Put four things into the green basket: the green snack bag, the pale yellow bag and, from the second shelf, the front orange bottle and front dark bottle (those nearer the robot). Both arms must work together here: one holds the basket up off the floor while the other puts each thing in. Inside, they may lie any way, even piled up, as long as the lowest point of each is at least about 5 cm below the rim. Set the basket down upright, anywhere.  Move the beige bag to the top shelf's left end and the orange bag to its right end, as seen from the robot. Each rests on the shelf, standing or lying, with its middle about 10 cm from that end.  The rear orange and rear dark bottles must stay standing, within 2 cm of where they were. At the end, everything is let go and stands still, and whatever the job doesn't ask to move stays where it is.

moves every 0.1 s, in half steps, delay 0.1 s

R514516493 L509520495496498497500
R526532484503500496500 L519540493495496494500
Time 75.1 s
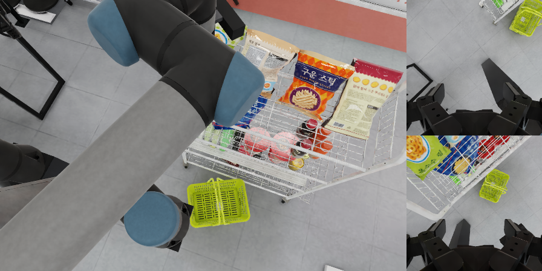C571 R499630332500600500550500413085 L381632373500600498551499414085

R555566467503500494500 L540584481488492490500
R576596451506500490500 L556622473483488484500
R602628436507502487500 L574660464476486481500
R619648425508502485500 L586686458473482478500
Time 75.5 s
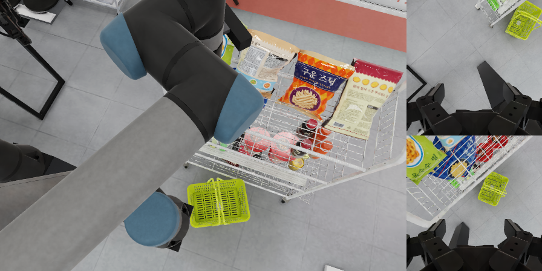C571 R505636329502600502550500413085 L385640372504600495553494416085

R628662417509502482500 L593702454469482475500
R633670413509502482500 L598710449469480475500
R634674410509502482500 L599714448468480474500
R635674409509502482500 L598716447468480474500
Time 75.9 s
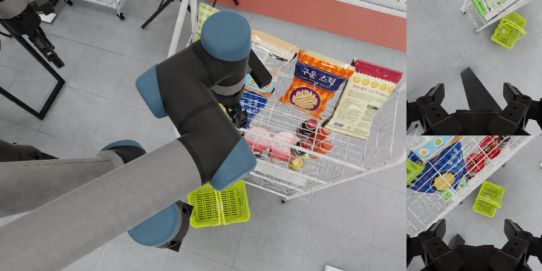C571 R520654321510599506549500413085 L396663367515598484558478422085

R635676409509500482500 L594712447468480474500
R633676408509500482500 L592706448469480475500
R629672410509500482500 L586698449469482475500
R624666413510502484500 L584690449472482476500
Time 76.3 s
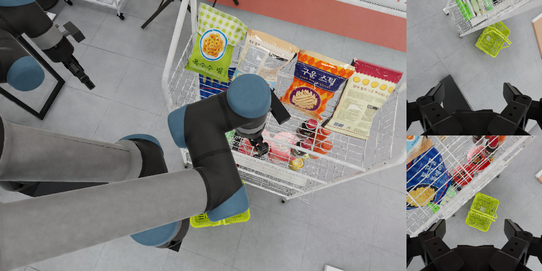C571 R538675310518598510549500413085 L409689362528593474561462430085

R619660416508502485500 L580684450473484478500
R614654420508502485500 L578680450473484478500
R608650426508502485500 L578680450473484478500
R602646431510502484500 L580684450472482476500
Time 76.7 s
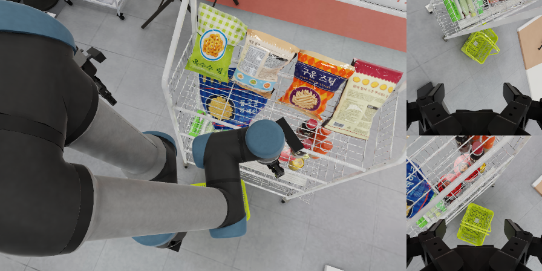C571 R554694301525596513548500412085 L420711358539586467561449440085

R593638445511502483500 L584690449472482476500
R582634455512502480500 L589698449469482475500
R573626471515502477500 L590704449469482475500
R563620483516502474500 L592708448468480474500
